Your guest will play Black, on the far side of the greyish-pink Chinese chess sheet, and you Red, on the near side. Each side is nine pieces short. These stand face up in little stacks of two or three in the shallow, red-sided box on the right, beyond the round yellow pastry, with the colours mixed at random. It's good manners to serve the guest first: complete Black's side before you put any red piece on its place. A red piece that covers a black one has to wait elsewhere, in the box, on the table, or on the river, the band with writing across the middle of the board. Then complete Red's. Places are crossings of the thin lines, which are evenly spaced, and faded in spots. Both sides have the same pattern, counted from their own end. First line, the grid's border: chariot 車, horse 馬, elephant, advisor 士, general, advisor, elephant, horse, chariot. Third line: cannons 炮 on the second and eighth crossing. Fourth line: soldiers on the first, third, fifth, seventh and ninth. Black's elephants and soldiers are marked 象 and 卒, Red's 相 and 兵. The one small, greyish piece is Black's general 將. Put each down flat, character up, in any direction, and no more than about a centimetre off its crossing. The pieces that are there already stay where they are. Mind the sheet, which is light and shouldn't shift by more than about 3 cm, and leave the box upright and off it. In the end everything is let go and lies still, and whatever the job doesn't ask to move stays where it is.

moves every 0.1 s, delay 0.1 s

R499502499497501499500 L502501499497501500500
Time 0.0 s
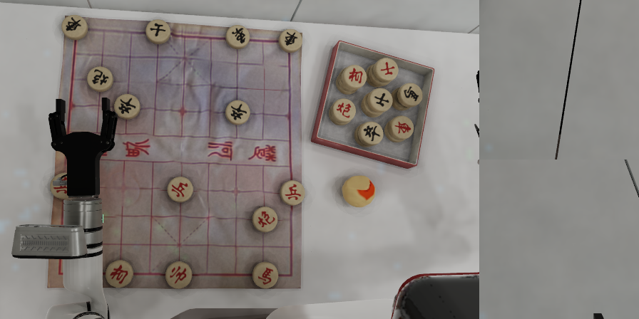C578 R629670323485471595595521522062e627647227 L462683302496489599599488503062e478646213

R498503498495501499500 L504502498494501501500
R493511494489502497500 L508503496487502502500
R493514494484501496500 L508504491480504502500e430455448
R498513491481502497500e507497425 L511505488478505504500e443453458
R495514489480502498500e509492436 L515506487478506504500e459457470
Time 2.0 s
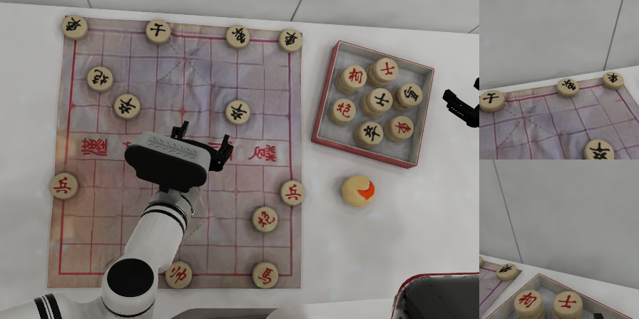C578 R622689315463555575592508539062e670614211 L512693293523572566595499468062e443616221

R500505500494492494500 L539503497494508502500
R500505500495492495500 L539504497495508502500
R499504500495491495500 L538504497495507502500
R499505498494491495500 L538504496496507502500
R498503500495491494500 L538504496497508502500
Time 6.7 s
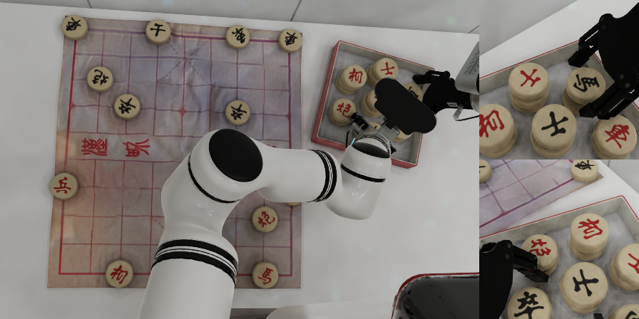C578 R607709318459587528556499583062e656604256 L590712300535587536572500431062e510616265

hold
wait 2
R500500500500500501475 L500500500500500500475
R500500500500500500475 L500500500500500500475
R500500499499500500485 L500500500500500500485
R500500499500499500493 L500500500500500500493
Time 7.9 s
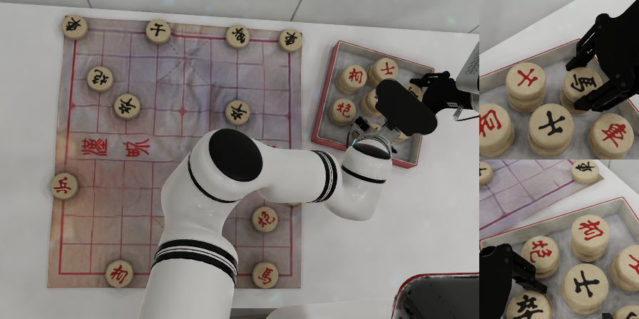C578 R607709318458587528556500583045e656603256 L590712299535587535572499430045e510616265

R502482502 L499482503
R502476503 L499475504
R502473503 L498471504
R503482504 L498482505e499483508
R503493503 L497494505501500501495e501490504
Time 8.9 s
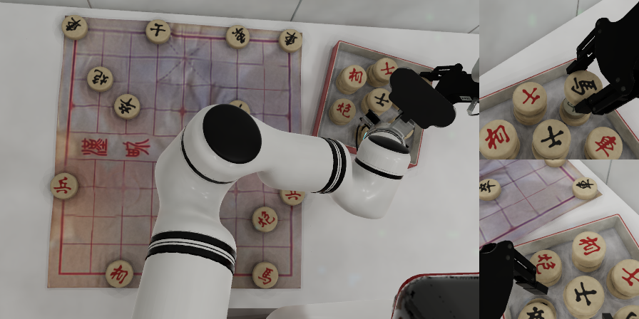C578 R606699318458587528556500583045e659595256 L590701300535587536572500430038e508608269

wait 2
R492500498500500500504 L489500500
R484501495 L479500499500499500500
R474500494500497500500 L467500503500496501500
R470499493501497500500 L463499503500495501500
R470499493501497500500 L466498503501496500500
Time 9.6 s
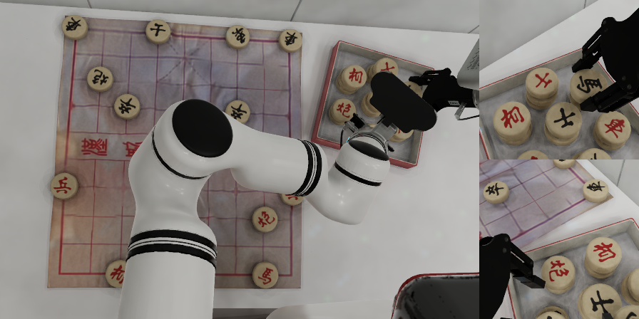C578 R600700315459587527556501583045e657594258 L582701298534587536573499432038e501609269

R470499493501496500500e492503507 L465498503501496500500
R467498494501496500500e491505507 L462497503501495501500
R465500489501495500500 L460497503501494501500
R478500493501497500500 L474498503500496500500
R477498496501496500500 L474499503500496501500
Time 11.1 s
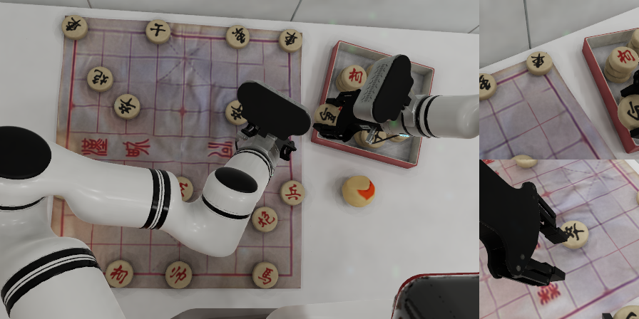C578 R561701303456587522545500589045e641602267 L537698296526587543586500449038e464606260

R476501494e488515501 L475500500500496500500e485490493
R477502493500497500500e488516500 L476500501500497500500
R474507491500498500500 L470501500500496500500
R466507487500497501500 L460503499500495501500
R477503492 L475501499500497501500
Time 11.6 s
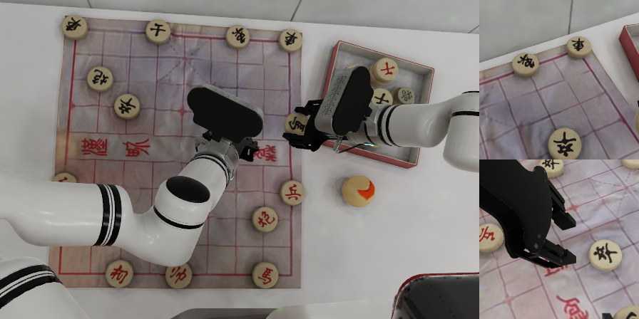C578 R548703299455587521542500591045e632609268 L522699295522587544590500455038e454602253

R478503493500497500500 L475502499500496501500
R474504493 L469502499501495500500
R468504489499497501500 L462504499500494500500
R468506489500496501500 L463503498500494500500
R468507490500496501500e475515496 L462502499500494501500
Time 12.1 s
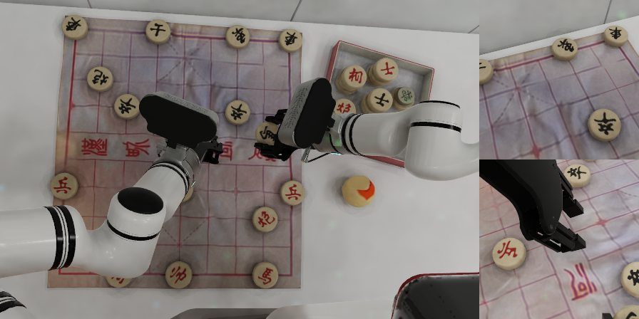C578 R536705296454587519538500592045e622612269 L507701293519587546593500463038e446599244

R475505490500496500500e481513496 L470502499500495501500
R480508491 L474501500501495500500
R481509493500498500500 L475501499500495500500
R482507492 L476502499500495501500e495492493
R488509494 L482500501500497500500
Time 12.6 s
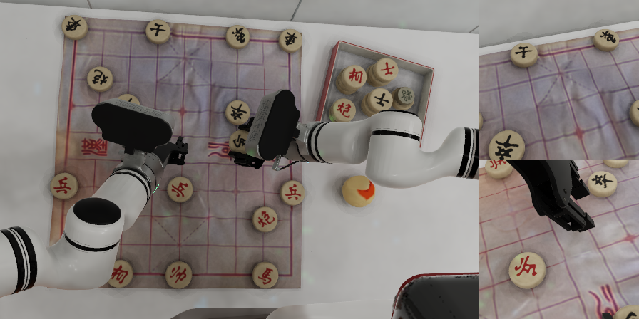C578 R525709292453587517534499594045e612617268 L493702292514587548596500472038e440596236

R493511496 L485500500500499501500
R495510497 L485500500500498501500
R496507497 L489500500
R498507497 L490500501
R499507497 L491499501
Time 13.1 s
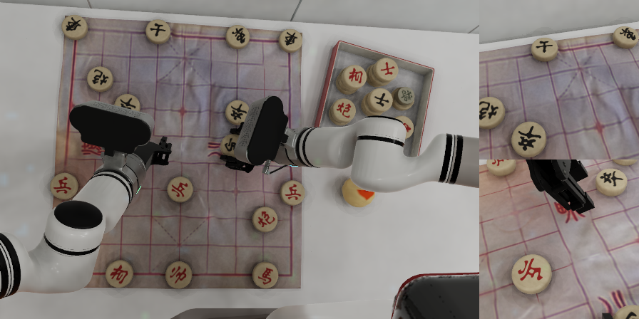C578 R522713292453587517533499594045e609620266 L487702292513587548597500475038e439594234

R499508497 L492499501501499500500
R499507498 L491500501
R499507498 L492501499
R499504498 L495499500
R499502497 L498499501
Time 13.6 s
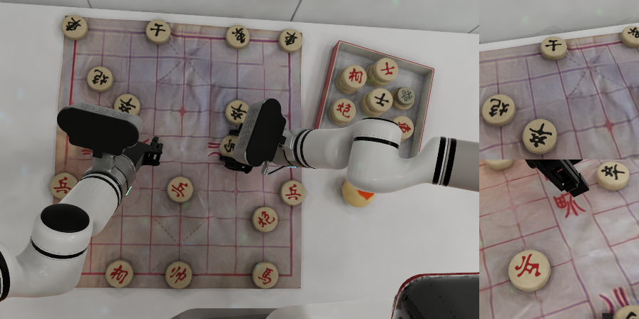C578 R522716292453587517533499594045e608621265 L483702292512587548597500475038e438593231

R499501497
R499501497
R499501498
hold
hold
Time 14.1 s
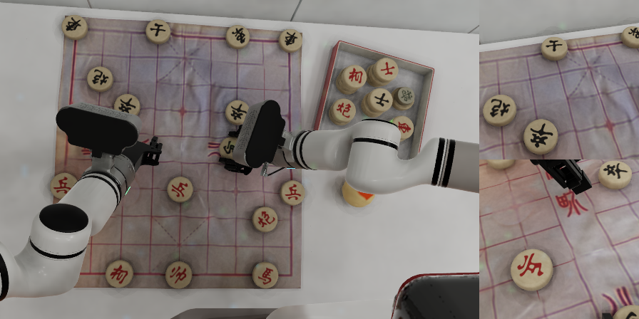C578 R522717291453587517533499594045e608621265 L483702292512587549597500475038e438593231

hold
hold
R500500500499500500514 L500500500500500500519
R500500500499500500507 L500500500500500500519
L500500500500500500512
R499498500
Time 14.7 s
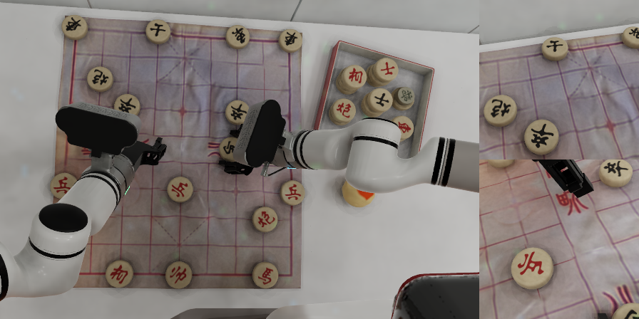C578 R522717291453587516533500594053e608622265 L483702292512587549597500475056e438593231

hold
hold
hold
R501495501
R501490501
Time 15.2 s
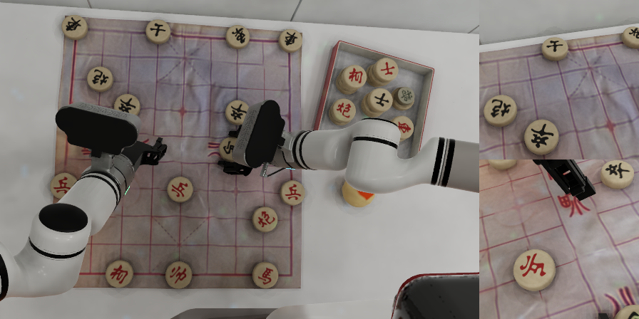C578 R522716291453587516533501594052e608621265 L483702292512587549597500475057e438593231

R500485502
R501483502
R506482503 L509500500
R512482505 L518499500499501500500
R523485509 L532499499499503500500
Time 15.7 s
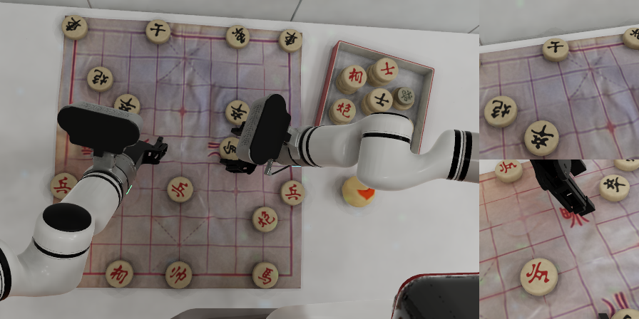C578 R523708291453587516533501594052e611617268 L485702292512587548597501476057e438593233

R532488510 L536498500500504500500
R531493509 L533499499500504499500
R532495509 L531498499499504500500
R534496508500502500500 L534497498499505500500
R538496510e533498492 L539496499499506500500
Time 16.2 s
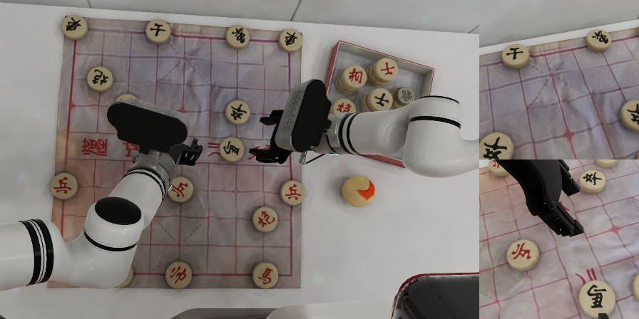C578 R536703295452586516533500594052e624612269 L500701292514587547595501470057e444598242

R538497509e532499491 L537498498499506500500e522505528
R538497509 L539497498499506500500
R537497509 L539496499500506500500
R536496509500503500500 L539496498499506500500
R536497509500503500500 L539498498499506500500
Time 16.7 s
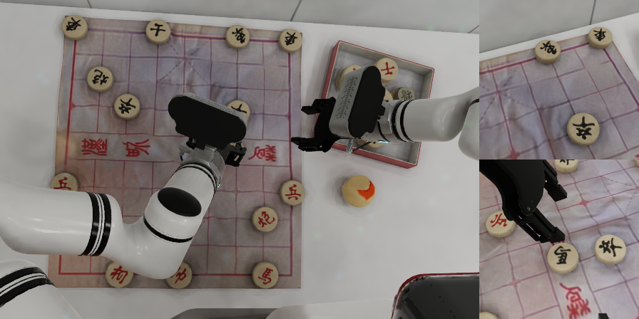C578 R554700299453587517534500594052e639610265 L519699292518588544592500461057e454600254

R536497508 L538498500500506500500
R537498509499503500500 L538499498499506500500
R538499509499503500500e521501484 L538500498499506500500
R537500509e520503483 L538500497499506501500
R537503506498503500500 L537502496499506501500
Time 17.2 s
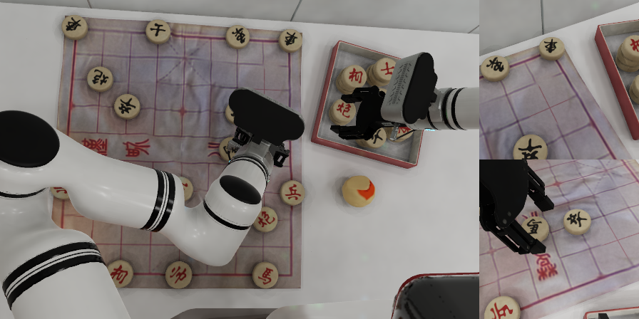C578 R572699305453586518535499594052e650607260 L537699292522589541588500452057e468603264

R538503506499503500500 L538502497499506500500
R537502507 L537503497499505500500
R537503507 L539502496499506500500
R536503507498503500500 L539503495499507500500
R532503505498503500500 L534503496499506500500
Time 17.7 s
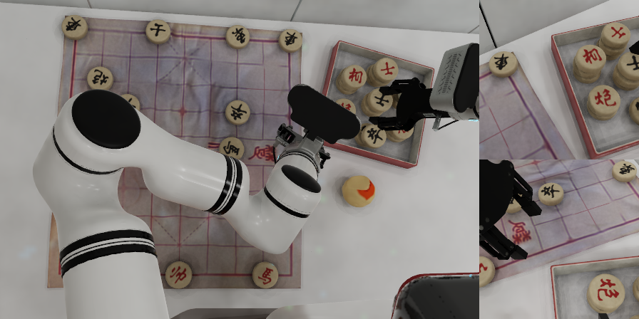C578 R590699309454586519537499593052e657607253 L555700293524589537583500445057e484604269

R531503505 L533504495499506501500
R533504506499502500500 L535504496499507501500
R525504503 L527502495499506500500
R520504502e502507494 L522503495499505500500
R520504503500501501500 L521505497499505500500
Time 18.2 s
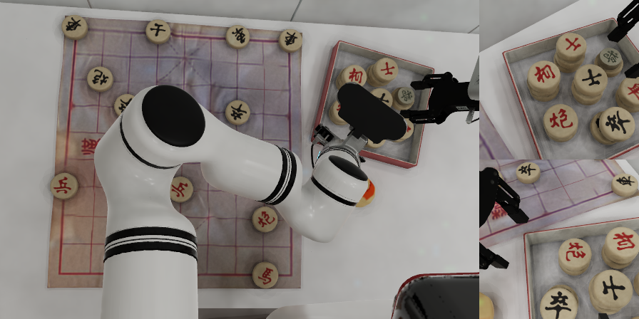C578 R604700313454587520539500592052e659608250 L570701292527590534577501437057e496604271

R517506501 L521504496499505500500
R512507499 L516505496499504500500e516498500
R510506501 L514505496499503500500
R509505500 L511505497
R506504500499501500500 L509504497500502500500
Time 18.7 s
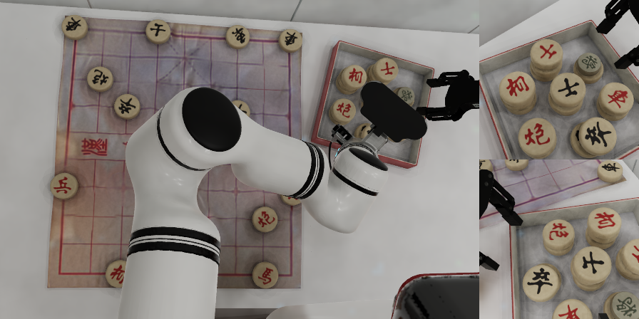C578 R613703315454587520540500592052e659611249 L578703292529591531574500432057e503604271

R503505500 L507505497
R501506500 L505507497
R501506499 L504507497
R501506500 L504507497
R501505500 L502506498
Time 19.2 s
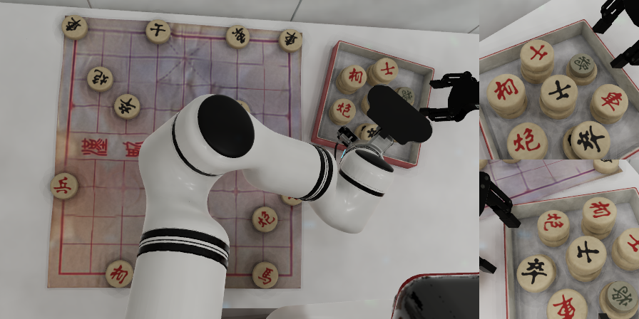C578 R615705315455587520540500591052e657612250 L581706292529590531573500431057e506605270

R498503499 L501504497
R498501499 L500502498
L500501498
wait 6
R493500503 L507500504
R487500506 L513499509501501499500
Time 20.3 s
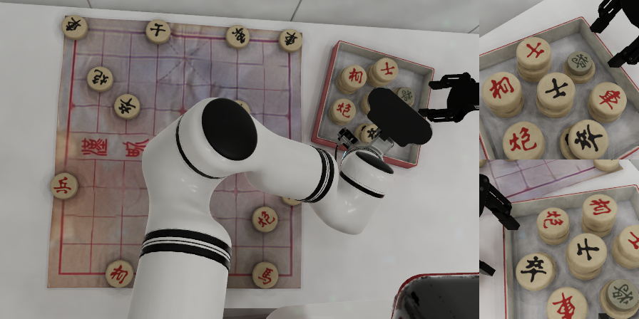C578 R615706315454587520541500591052e656613250 L581707292529591531572500431057e507606270

R482502508 L519499511502501497500
R484505507 L518501510502500497500
R488505505 L515501507
R492506503 L512503504501501498500
R494507502 L510505504502500498500
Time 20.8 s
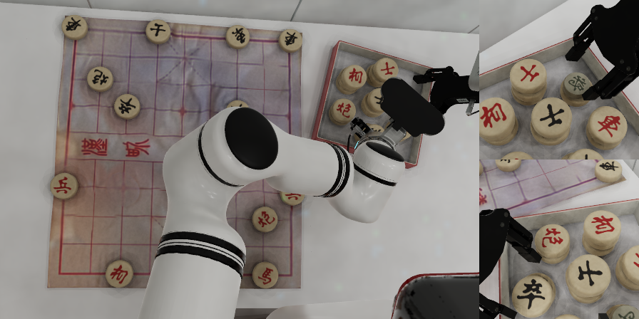C578 R608708318454586520541500591052e653615253 L588708297532589533572500431057e512608268

R495507501 L507506503
R497505501 L505504501501501499500
R499506501 L503505500
R499507501 L502506501
R498506500 L502507500500499499500
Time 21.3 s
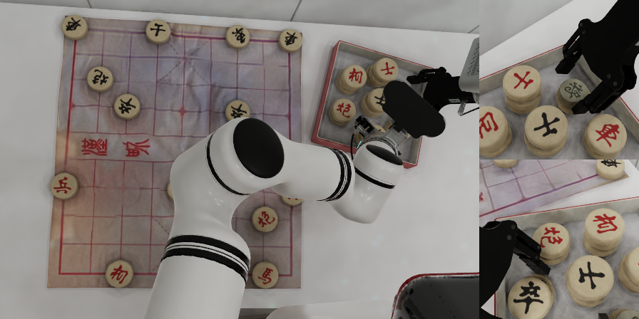C578 R607711319454587520540500591052e650616255 L591710298534587535571501430057e514611267

R498505501 L502507500
R499503501 L501504499e503498500
R498501501 Le503495501
L502498501
L500499502
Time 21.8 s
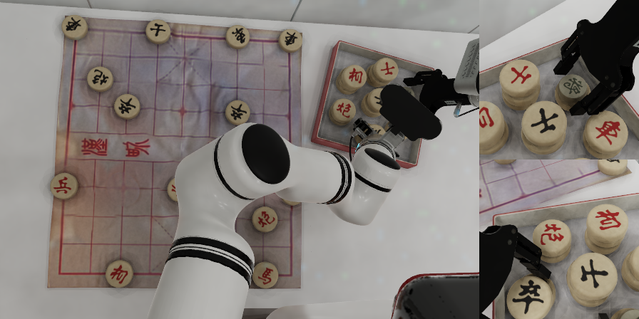C578 R606713319454587520540501591052e648618255 L591713298534587535572500430057e515611266

L500499502
L500499502
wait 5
R500500500500501500475 L500500500500500499481
R500500500500501500475 L500500500500500499481
R502500499500500500486 L500500500500501500488
R503501499500500500493 L500500499500500500493
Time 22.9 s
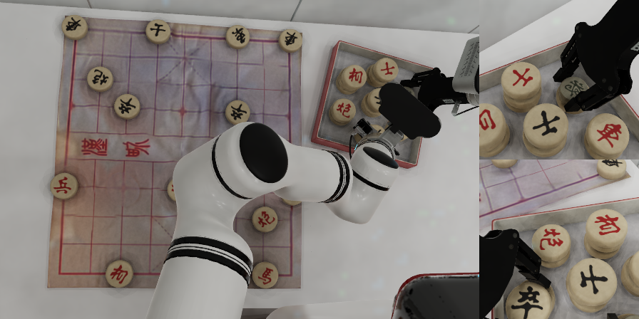C578 R605713319454586520541500591035e648618255 L591712299535587536572500430045e515611266

R503501499500501500493 L500500500500500500493
R502501499500500500493 L500500500500501500493
R501498499 L501498499
R501496499 L500496500
R500488500 L500488501
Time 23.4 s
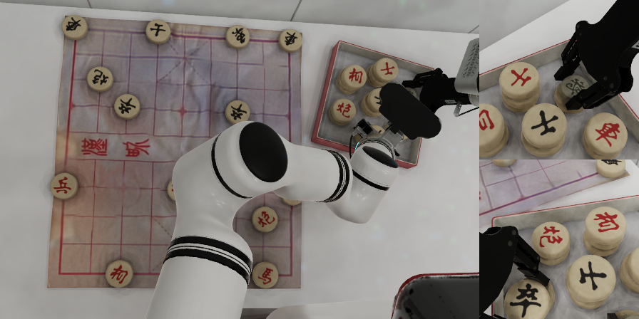C578 R606712319454586520541500591035e649617255 L591712298535587535571500430045e514610266

R500482500 L500481502
R500475501 L499475503
R502472501 L499471504
R502482502 L499481504
R501494501 L499494504
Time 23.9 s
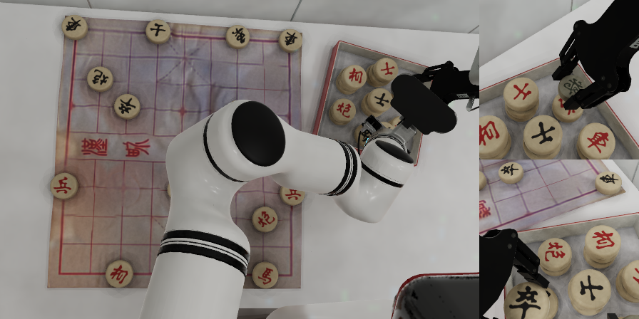C578 R606702319454586520541500591035e654612254 L591702298535587535571499430045e513604269

R498498500
hold
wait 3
R491499497500500500504 L490500502500500500504
R482499494 L479501503
R476499491 L469500507
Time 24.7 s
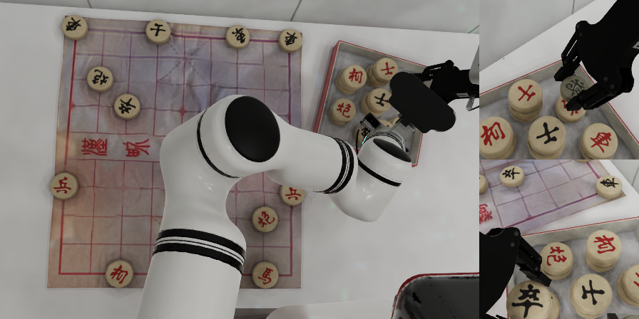C578 R603701318454586520541501591035e655611253 L589702298535587535571500430045e510603270

R474499490 L465499508
R475498490 L466499508
R474497491 L465498508
R471495491 L464498507
R469495490 L462498508
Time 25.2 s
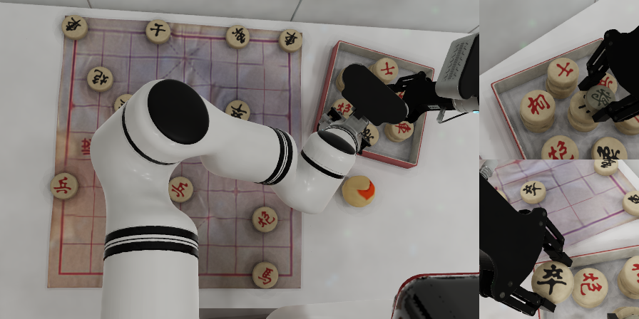C578 R590701312454587520542501591035e655609254 L572701300535587535571500430045e495601272

R481496495 L476498506
R480497495 L476498506
R473498491 L470498504
R465496488 L461500507
R477497493e492507503 L475499506
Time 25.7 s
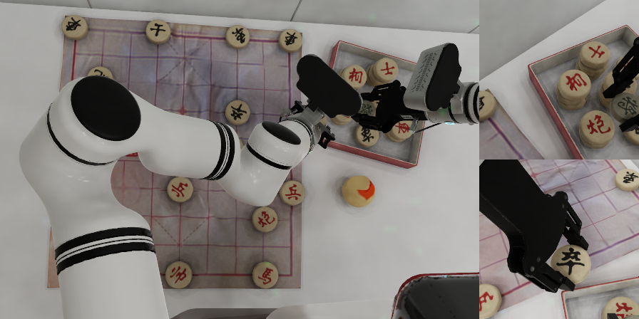C578 R578699307455587520542501591035e652609257 L557701302535587535571500430045e481599270

R477499493e491510503 L476500505
R472502489 L471501504
R465501486 L461502507
R477500492 L475500504
R478501491 L476501504
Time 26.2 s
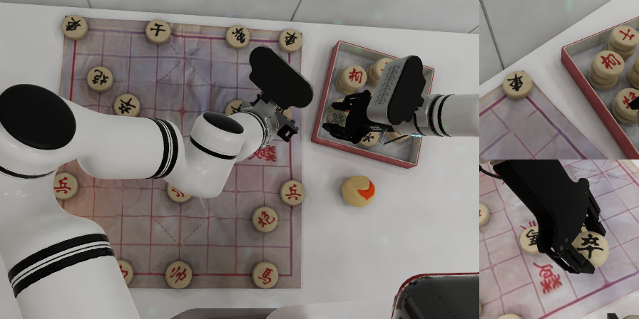C578 R565699302454587520541501591035e647612260 L542701305535587535572500430045e470595266

R473503489 L472503503
R464503486 L462505507
R476502491 L475502505
R477502491e485514500 L476503504
R474504490e480517499 L471504504
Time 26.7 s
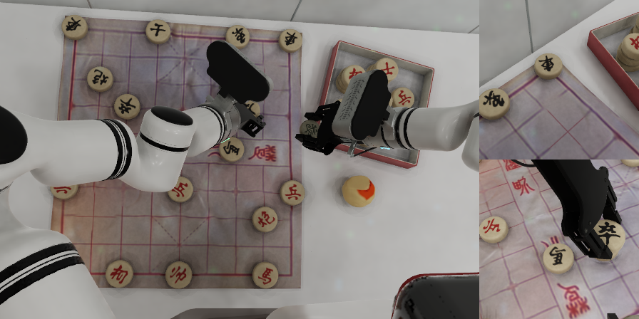C578 R554700298454587521541500591035e639616262 L529703306535587535571500430045e462593262

R468505486 L461506506
R470507488 L464506505
R469509488 L465507505
R475507489 L473505503
R483511492 L477506503
